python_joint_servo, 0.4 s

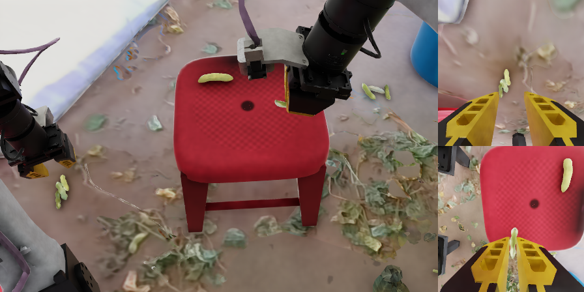R joints 32 115 113 -82 -17 -71, 314 15 285, -7 29 -95, 97 25 0, 10. L joints 42 115 62 -38 2 6, 241 449 66, 1 -4 -100, 59 -80 4, 39. Camera -24 7 687, 51 19 -84, 25 -97 -6
right.servo_j([0.566, 2.006, 1.971, -1.437, -0.288, -1.246])
right.gripper.move(0.010)
left.servo_j([0.739, 2.007, 1.081, -0.671, 0.036, 0.103])
left.gripper.move(0.039)

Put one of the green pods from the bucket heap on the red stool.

right.servo_j([0.583, 2.000, 1.933, -1.428, -0.296, -1.253])
right.gripper.move(0.007)
left.servo_j([0.743, 2.043, 1.046, -0.575, -0.001, 0.087])
left.gripper.move(0.040)
